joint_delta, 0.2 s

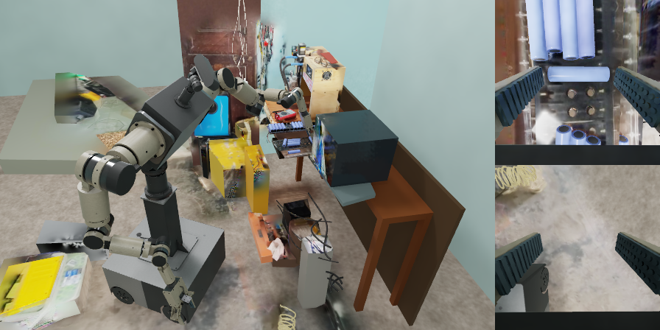R joints 117 -87 68 82 -9 -59 -153, 403 -440 -237, 30 -2 -95, -2 -100 2, 76. L joints -150 -48 117 -102 -32 94 -59, 642 639 60, 29 19 -94, 55 -84 0, 74. Base. Head 52 58. Camera 946 -1167 1127, -30 77 -57, 93 36 0

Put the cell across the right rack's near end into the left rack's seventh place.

L487504499494490517500502 B500500500 E500500
